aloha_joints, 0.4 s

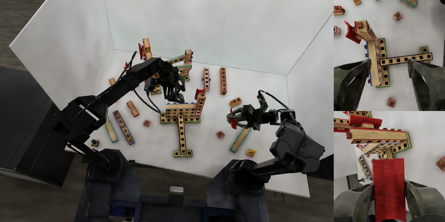R joints -32 -13 55 55 73 -46, 241 -235 205, 25 74 -62, -16 -60 -78, 43. L joints -34 -4 13 -28 64 -114, 283 -8 302, 2 -50 -86, -100 2 -3, 54. Camera -197 31 996, 50 3 -87, 7 -100 1
[-0.591, -0.069, 0.228, -0.482, 1.123, -1.998, 0.80, -0.563, -0.227, 0.955, 0.952, 1.277, -0.797, 0.64]

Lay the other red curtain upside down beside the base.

[-0.649, -0.027, 0.190, -0.514, 1.106, -2.113, 0.78, -0.508, -0.183, 0.968, 1.053, 1.315, -0.823, 0.00]
